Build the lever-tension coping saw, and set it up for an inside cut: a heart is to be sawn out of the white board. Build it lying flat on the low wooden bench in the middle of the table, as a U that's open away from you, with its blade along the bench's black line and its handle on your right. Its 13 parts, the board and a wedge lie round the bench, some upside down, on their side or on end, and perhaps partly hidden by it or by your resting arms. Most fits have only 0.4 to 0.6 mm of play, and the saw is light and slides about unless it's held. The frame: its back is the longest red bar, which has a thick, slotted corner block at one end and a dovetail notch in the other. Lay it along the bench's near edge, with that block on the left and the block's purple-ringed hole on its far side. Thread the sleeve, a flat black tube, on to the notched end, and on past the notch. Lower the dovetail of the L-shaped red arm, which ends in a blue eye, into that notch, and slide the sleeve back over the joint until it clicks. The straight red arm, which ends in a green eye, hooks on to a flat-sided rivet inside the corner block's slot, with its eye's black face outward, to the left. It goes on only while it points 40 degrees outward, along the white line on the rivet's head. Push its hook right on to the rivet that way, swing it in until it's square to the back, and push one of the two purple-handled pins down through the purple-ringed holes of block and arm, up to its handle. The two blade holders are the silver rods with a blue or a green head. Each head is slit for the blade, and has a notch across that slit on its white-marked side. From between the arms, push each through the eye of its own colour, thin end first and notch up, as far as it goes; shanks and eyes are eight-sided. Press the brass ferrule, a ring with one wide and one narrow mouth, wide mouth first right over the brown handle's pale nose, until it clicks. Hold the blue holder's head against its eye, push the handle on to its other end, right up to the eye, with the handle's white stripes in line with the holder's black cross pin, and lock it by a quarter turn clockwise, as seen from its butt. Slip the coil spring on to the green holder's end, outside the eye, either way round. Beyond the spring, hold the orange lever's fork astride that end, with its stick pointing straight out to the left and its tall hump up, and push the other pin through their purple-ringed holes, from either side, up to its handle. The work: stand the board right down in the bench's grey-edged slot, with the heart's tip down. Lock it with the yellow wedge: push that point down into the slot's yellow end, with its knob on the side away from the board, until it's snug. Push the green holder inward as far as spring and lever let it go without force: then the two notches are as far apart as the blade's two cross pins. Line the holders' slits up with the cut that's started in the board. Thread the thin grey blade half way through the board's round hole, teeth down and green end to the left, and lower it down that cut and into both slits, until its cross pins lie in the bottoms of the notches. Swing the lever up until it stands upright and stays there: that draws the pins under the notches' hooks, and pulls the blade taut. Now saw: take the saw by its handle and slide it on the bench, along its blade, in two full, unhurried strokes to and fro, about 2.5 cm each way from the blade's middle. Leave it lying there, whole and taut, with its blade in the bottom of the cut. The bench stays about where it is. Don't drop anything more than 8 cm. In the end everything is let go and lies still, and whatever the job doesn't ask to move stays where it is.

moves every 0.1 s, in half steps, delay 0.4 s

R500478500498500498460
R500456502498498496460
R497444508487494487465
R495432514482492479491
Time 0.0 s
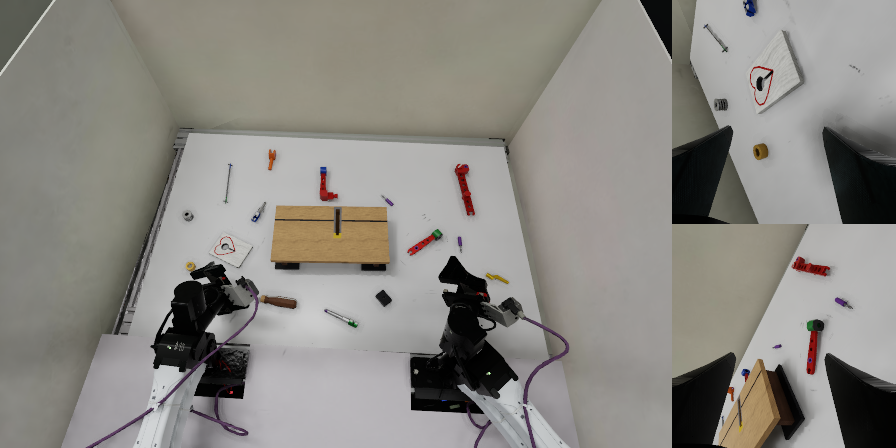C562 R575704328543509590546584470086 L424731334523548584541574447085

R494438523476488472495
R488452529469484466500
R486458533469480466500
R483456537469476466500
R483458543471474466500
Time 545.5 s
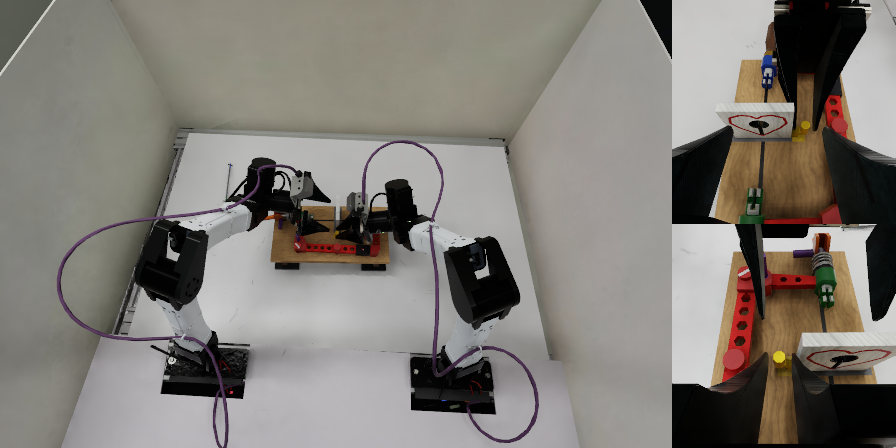C562 R500718359404528502502500600021 L496708368598519498498500400085

R522456500 L464482505
R532442498 L457476513504500502460
R540432495 L455472517506500504460
R549424507502502500500 L450472524511500507460
R549414516506502500500 L442480528511498511481
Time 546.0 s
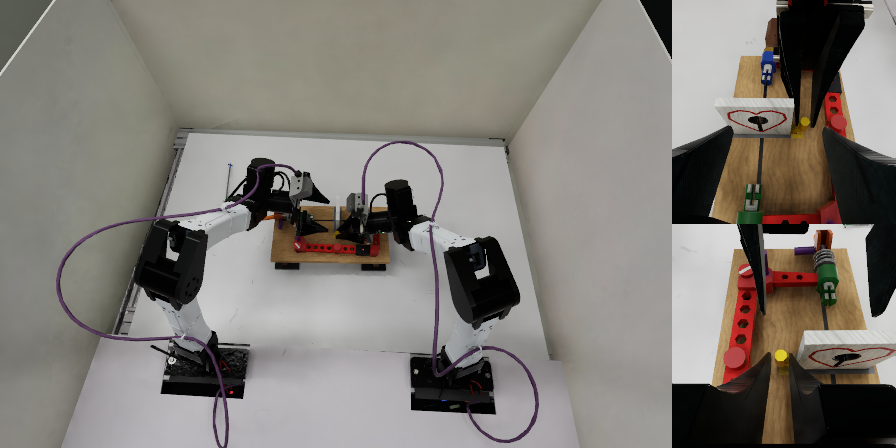C562 R500719358404528502502500600016 L494709368598520499499498400085

R555416536510504493500 L428488527509496517486
R561424546509506487500 L416498526508496524495
R548438533507504487500 L433508515504498522500
R558456528503506482527 L426524505500500524500
R566474523498506476527 L421540494494502527500
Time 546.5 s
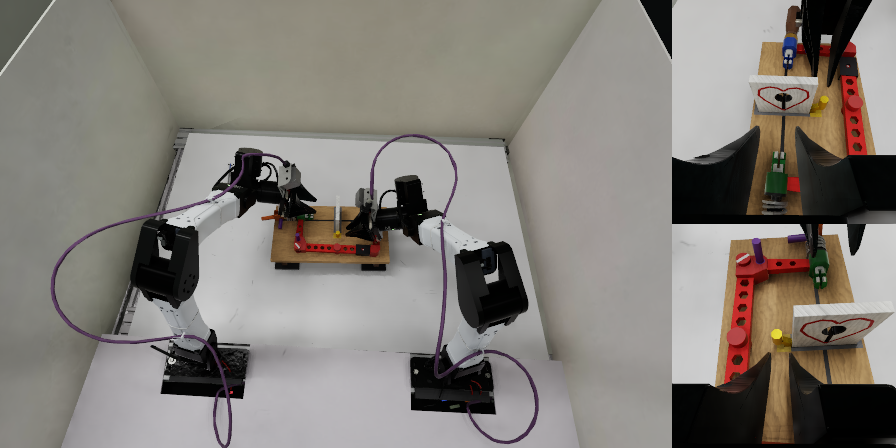C562 R508714361406533505506502600016 L484705376597526505504503400029

R574476527498508474520 L413544492492502529500
R590482528498506468500 L403540487494504529500
R597492513494504466500 L404538475494508529500
R585494504492502469500 L422534470492510523500
R590500492490498469500 L427534461489514521500
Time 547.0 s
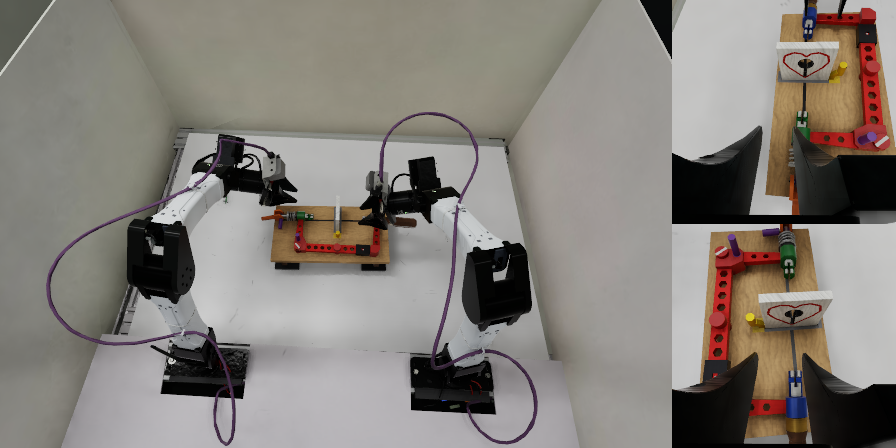C562 R516708368409541510509497600042 L472704380593536508505509401028

R589502482488496469500 L431530457489516517500
R571496483492496476500 L447524460491514513500
R569496477490494479500 L463532463491512509500
R560492474491492483500 L481538465490510507500
R553486480493492486500 L492538471490510503500
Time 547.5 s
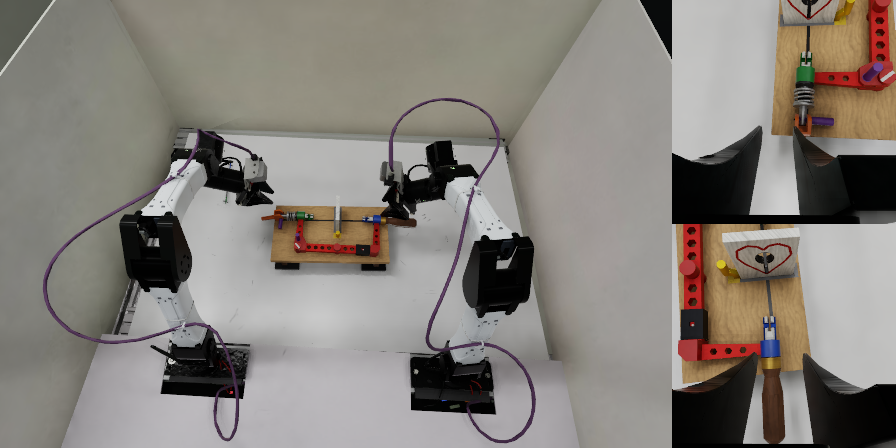C562 R533709373420559511512498599043 L455708380586550506501510401028

R541494483495496490500 L496544476490506503500
R525500482495496492500 L500546476488504501500
R513504487498498496500 L502544478488502501500
R509506487 L505538484492502499500
R507508487 L505532488492502499500
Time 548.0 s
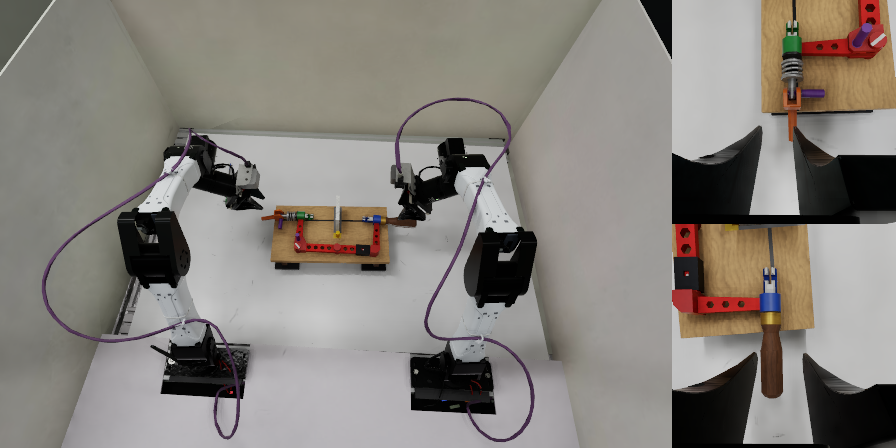C562 R542711372426567506508500600043 L451711378584554503496511401028

R503510488 L503528488492502499500
R499508492 L503522488492502499500
R500508496 L501520486492500499500
L503518486492500499500
R502496500 L503518486492500499500
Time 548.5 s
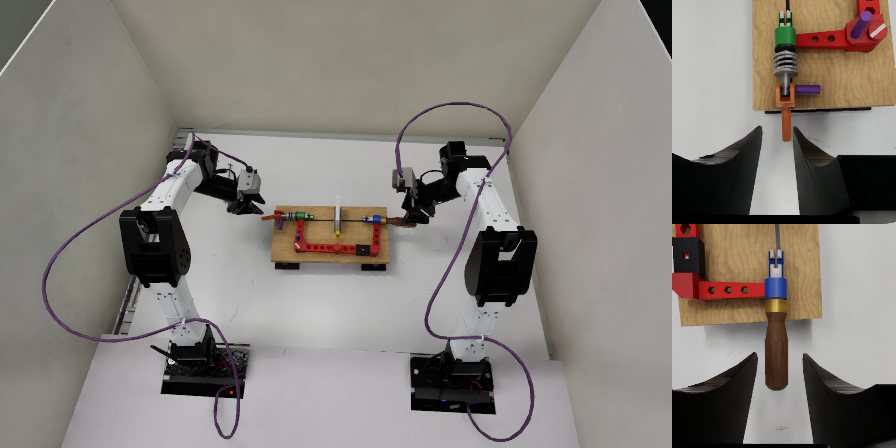C562 R544715370428569504507502600043 L450715377584555501496509400028

R502492498 L503514488492500499500
R502492496 L501510492
R502492494 L502506494
R502492494 L502504496
R502492494
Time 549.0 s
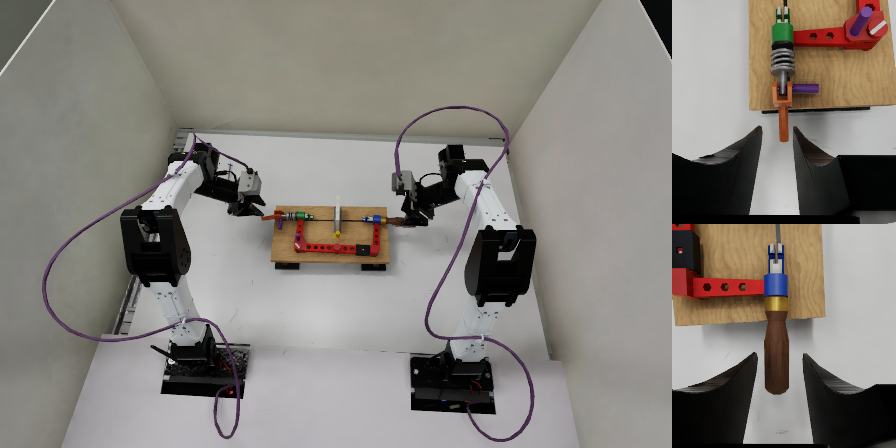C562 R544717370428570504507501600043 L450716376584555500496507400028

R502492494
R502492494
R500492496
R500492496
R498492496
R498494496
R498494496
R498494498
R498494498
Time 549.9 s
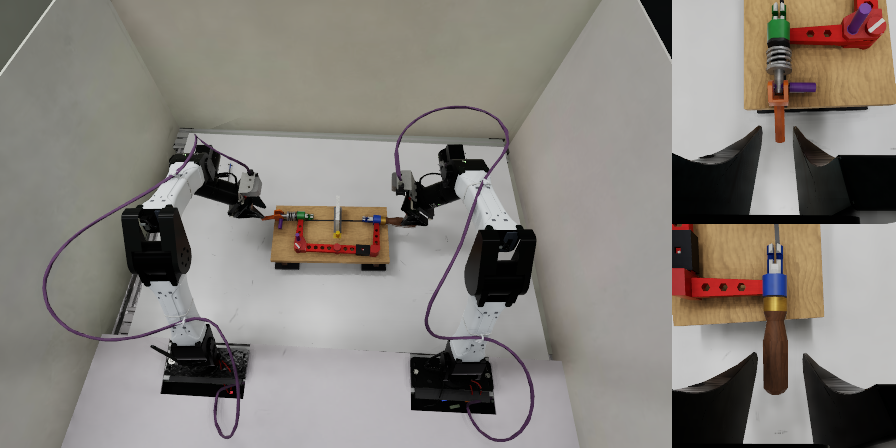C562 R544717370428570504507501600043 L450717375584555499496505400028

R498494498
R498494500
R498494500
R494504498500500498500 L504506500
R490516499 L508516499
R488526499 L510524499498500500500
R488528505502500496500 L512530501498498500500
R487522511506500496500 L510524505
R487516515508498495500 L509520507
R489518515508498495500 L509518509502498500500
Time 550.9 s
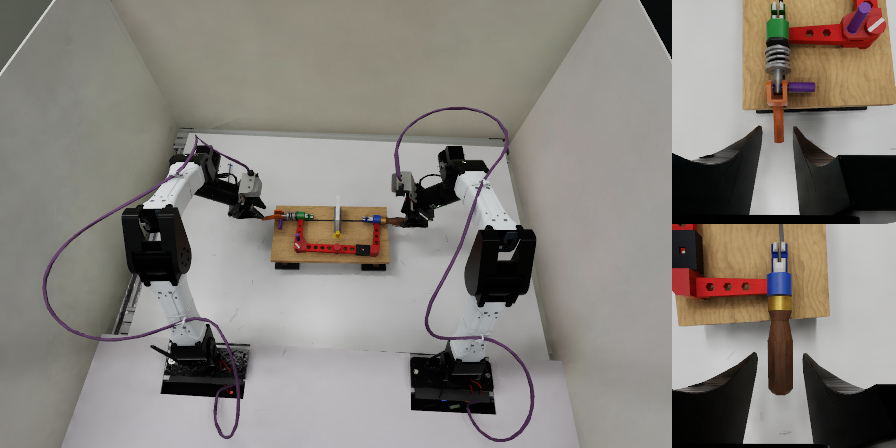C562 R544718368428570502508505600043 L451719374584555498495504400028

R491516515508498495500 L509518509
R493514515508498495500 L509516509
R495512512506498496500 L509516507
R495510512506498496500 L509514507
R497510510506498496500 L506512506
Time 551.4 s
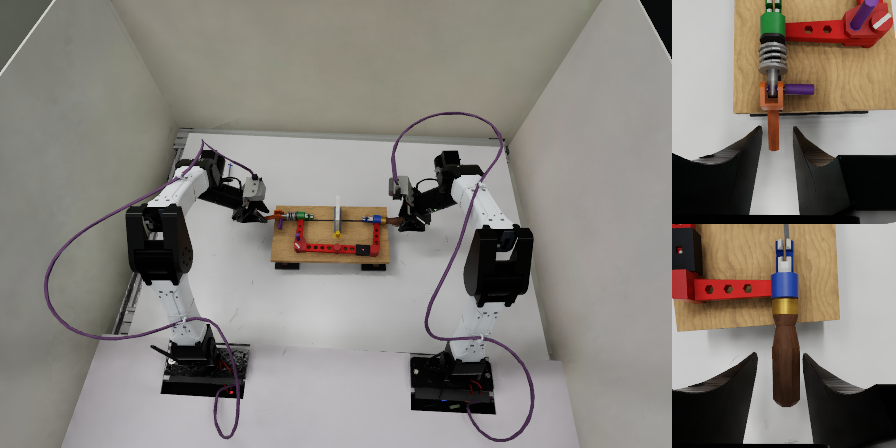C562 R543721368428570502508505600043 L452723374584555498496503400028

R497510510506498496500 L506508506
R497510508504500496500 L505504508
R500508506 L503502508
R502506504502500496471 L502502506502498500472
R504506502500500496471 L502502506502500500472
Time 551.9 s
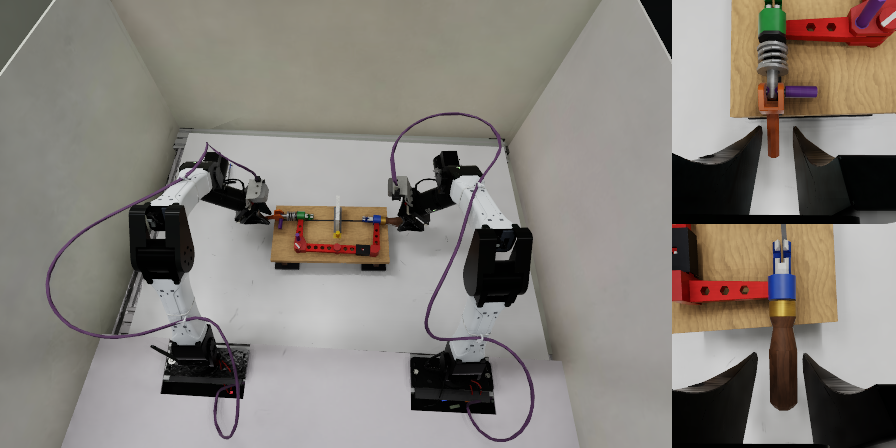C562 R542722369428570503508504600043 L453725374584555498496502400028

R504504500500500498479 L502502504502500500483
R502504500500500498489 L502502504502500500491
R502504500500500498489 L502502502502500500491
R502504500500500498489 L502502502500500500491
R502504500
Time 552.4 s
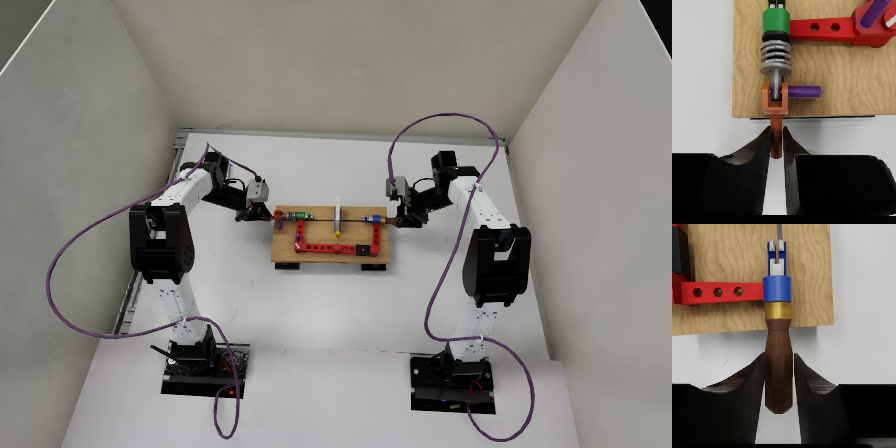C562 R542722370429570504508502600026 L453725375584555498496503400010

R502504500
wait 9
L502500500500500502491
R498502502 L502500500500500506491
R498500502500498500490 L502498498501500510491
R496500504 L504498498501500514491
R494500506 L504496496503500518491
R494500506500496500490 L504496496504500522491
